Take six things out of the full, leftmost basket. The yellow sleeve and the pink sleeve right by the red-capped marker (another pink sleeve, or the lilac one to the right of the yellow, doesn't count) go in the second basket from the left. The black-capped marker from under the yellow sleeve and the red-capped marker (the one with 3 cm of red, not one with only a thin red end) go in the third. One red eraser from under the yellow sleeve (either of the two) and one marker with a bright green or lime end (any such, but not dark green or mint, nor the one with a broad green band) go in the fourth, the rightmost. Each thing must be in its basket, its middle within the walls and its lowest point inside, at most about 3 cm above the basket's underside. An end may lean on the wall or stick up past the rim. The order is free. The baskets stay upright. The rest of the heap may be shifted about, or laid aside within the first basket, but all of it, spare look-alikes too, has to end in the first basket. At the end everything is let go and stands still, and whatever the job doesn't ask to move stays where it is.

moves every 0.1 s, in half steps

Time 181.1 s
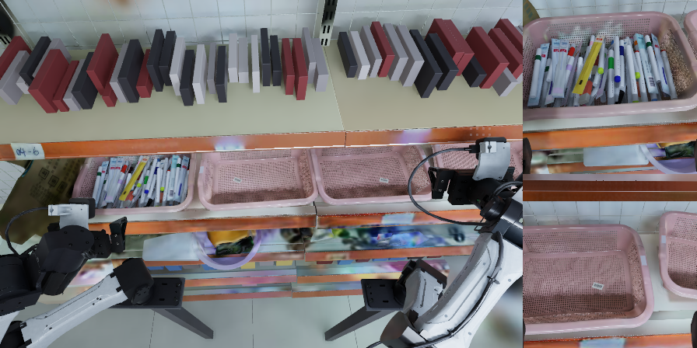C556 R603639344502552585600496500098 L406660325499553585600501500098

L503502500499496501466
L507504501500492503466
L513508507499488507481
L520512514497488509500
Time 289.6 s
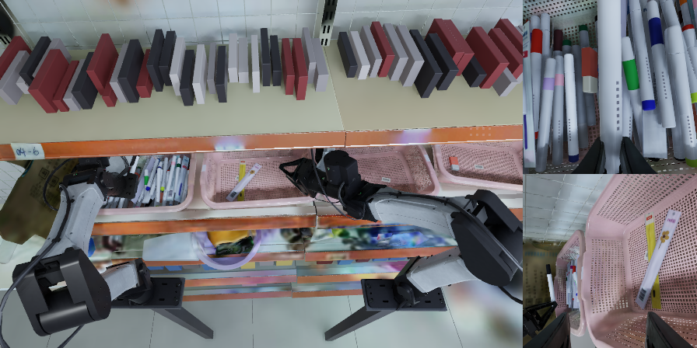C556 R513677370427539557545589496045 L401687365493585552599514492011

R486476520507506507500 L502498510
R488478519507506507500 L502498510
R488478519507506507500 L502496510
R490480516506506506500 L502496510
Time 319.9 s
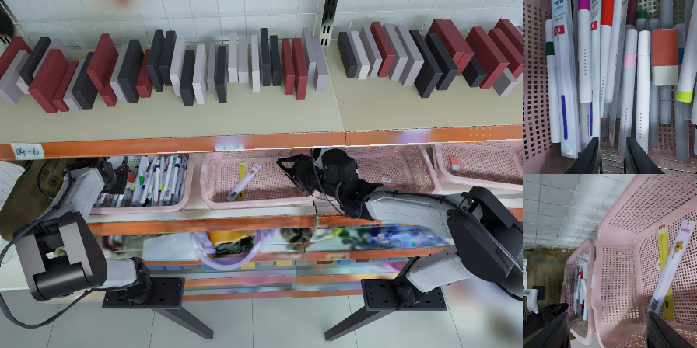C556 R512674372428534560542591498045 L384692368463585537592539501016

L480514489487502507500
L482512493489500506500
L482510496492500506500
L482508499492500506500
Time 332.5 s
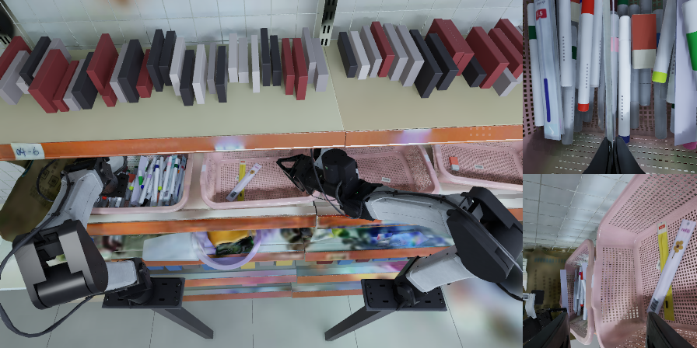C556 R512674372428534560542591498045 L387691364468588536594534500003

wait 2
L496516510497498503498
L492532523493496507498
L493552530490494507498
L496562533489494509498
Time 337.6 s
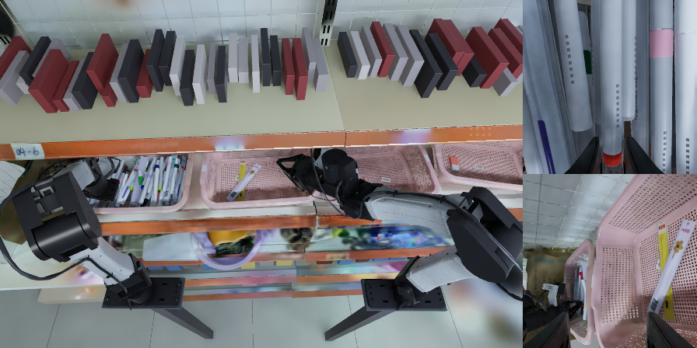C556 R512674372428534560542591498045 L373708369473592528595531492016

L494528506
L499518501
L500514497
L501514496
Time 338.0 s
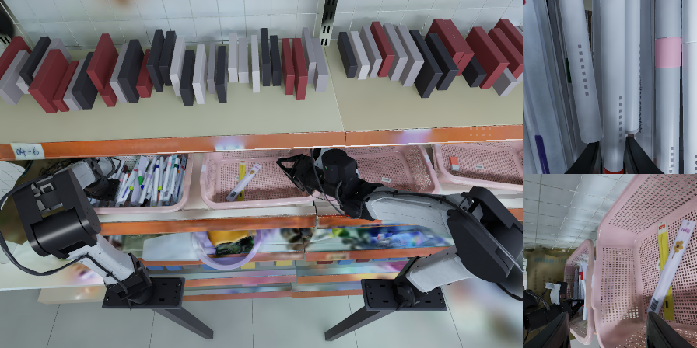C556 R512674372428534560542591498045 L372710370472592529595531492016

L501514496
L501514496
L501510496500500500484
L501506496500500500484
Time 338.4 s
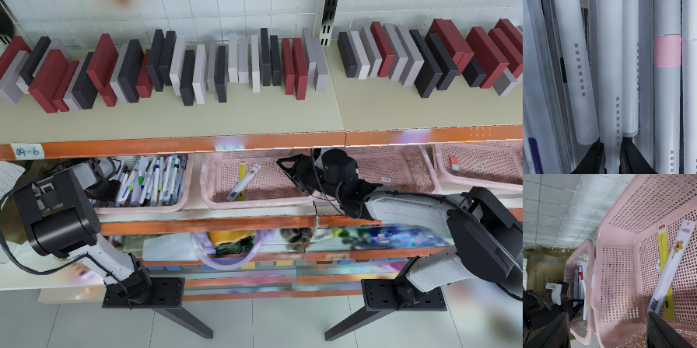C556 R512674372428534560542591498045 L373711370472591529595531492011

L501504496500500500490
L501504496497498500490
L500504494497498500490
L504486493
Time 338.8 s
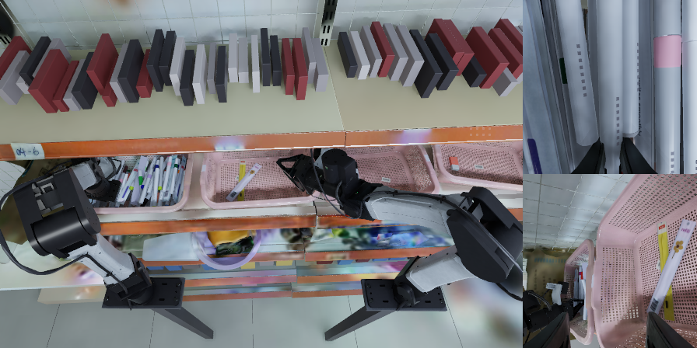C556 R512674372428534560542591498045 L373711370472591530595532492011

L507468490
L525444480500500497490
L538420473503502497490
L560404472513502493490
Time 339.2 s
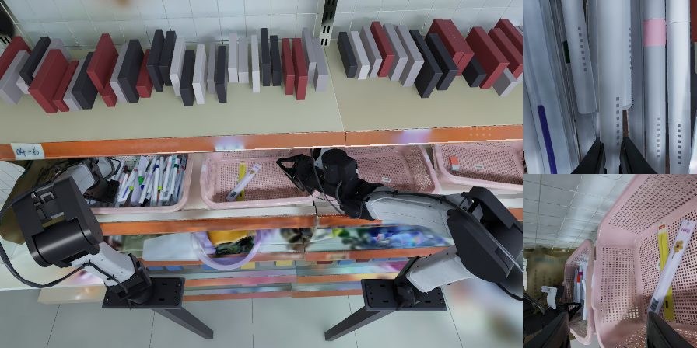C556 R512674372428534560542591498045 L375705367472591530595531492011

L580406472518504487490
L592428475518504481490
L590452473515504476490
L579472476510502476490
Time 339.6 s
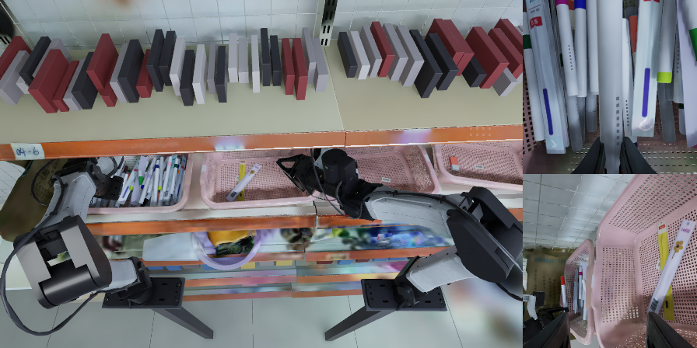C556 R512674372428534560542591498045 L386692364477588541596528492011

L565478479510502479490
L549482487508500483490
L544482490508500486490
L538482492508500489490
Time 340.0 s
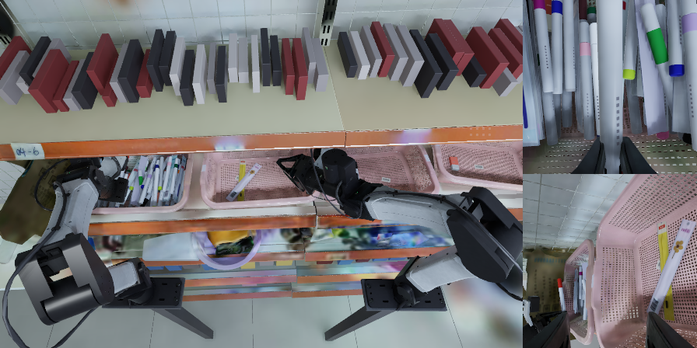C556 R512674372428534560542591498045 L392691362483588544597523492011

L537482494507500490490
L532482495507500490490
L530482495507500490490
L528482494507500490490
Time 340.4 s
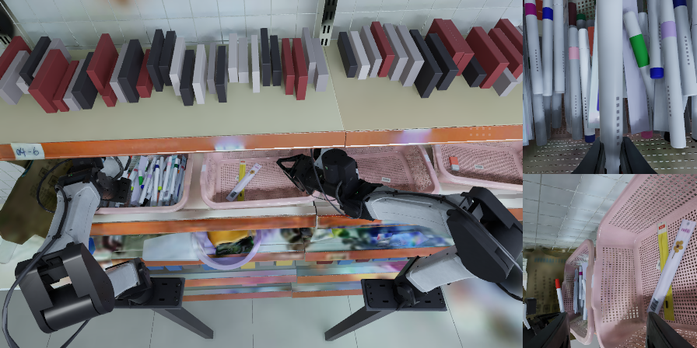C556 R512674372428534560542591498045 L395689362486587547598520492011

L528482494507502490490
L525484497506502491490
L520488497504500493490
L517492497
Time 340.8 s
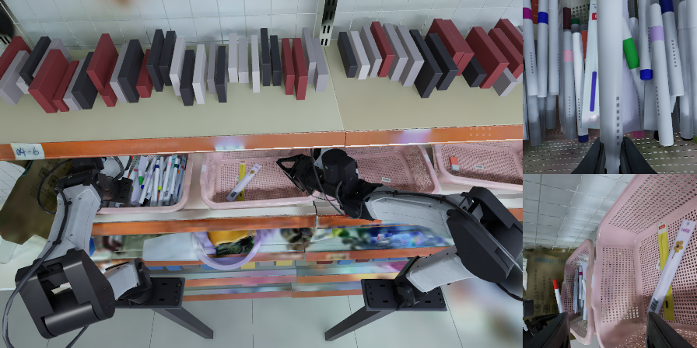C556 R512674372428534560542591498045 L397688361487587548598519492011

L514492497
L513490498
L513490498
L511490500
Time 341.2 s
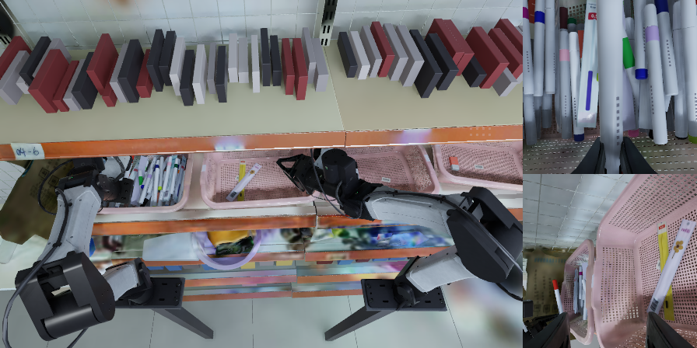C556 R512674372428534560542591498045 L398688361488587549598517492011

L506492500
L501496501
L500496503
L499496504
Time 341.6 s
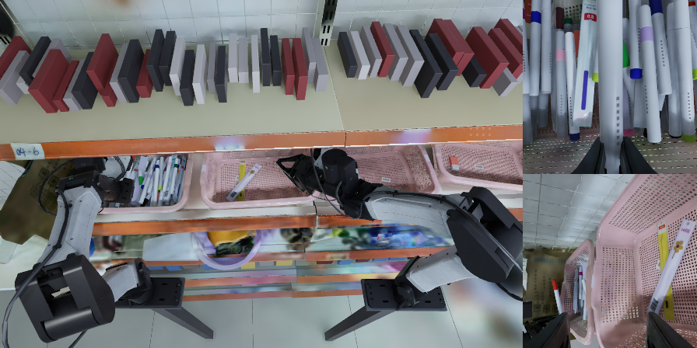C556 R512674372428534560542591498045 L399688361489587549598516493011

L497494503
L497494503
L497494503
L499494504
L499494504
L497496503
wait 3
L528498500501500490490
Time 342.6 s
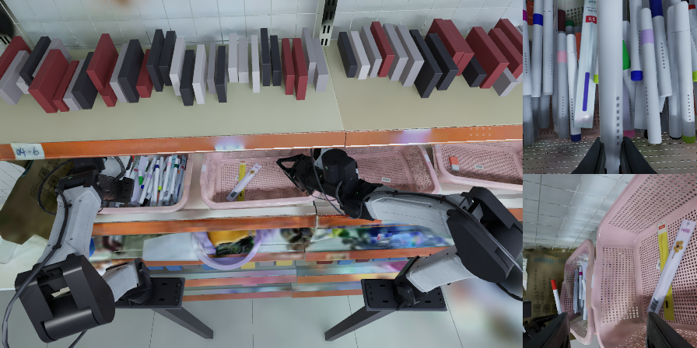C556 R512674372428534560542591498045 L399687361489586549598516493011

L558494501503500480490
L583492500504498470490
L593490499505494466490
L590492496505492463490
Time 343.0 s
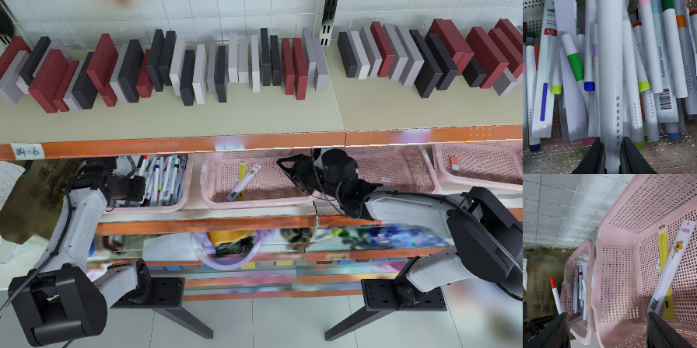C556 R512674372428534560542591498045 L411685362501586552599505490011

L589494495502490460490
L590498493501488459490
L589502492500488460490
L590504493500488460490
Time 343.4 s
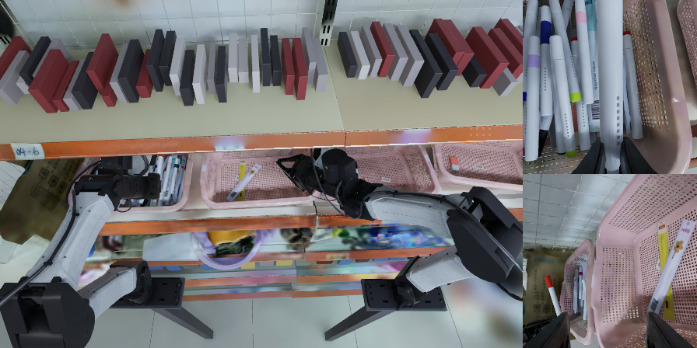C556 R512674372428534560542591498045 L426683362515583554599488491011

L589504495501488459490
L586506498500488460490
L588504502498490459490
L589502506497492460490
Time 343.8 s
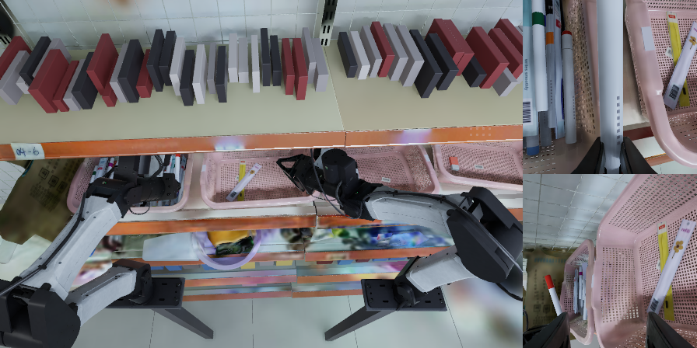C556 R512674372428534560542591498045 L440682361530579554595470492011

L589502506497492460490
L591506507491496461490
L591506507488498461490
L586506509488500463490
